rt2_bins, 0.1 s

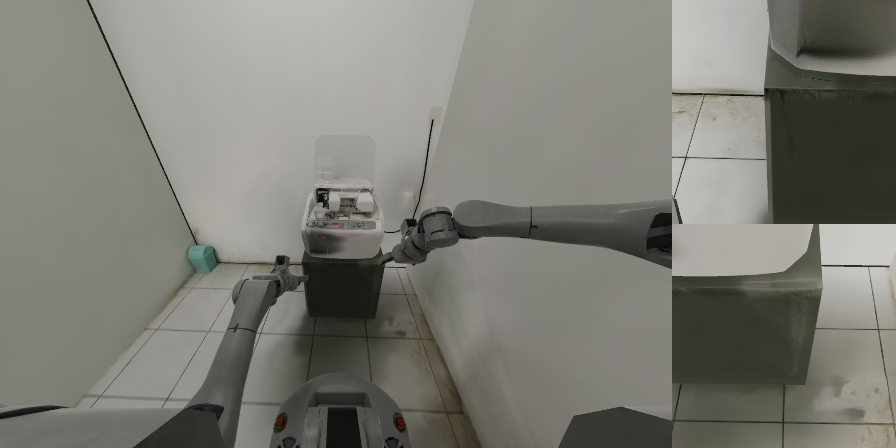R 456 -217 943, 56 0 -83, 0 -100 0, 119. L 509 214 804, 75 -2 -66, -1 -100 2, 119. Base. Camera -115 25 1452, 86 0 -51, 0 -100 1

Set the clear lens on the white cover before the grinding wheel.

0 128 128 128 128 128 128 2 128 128 128 128 128 128 3 130 128 128
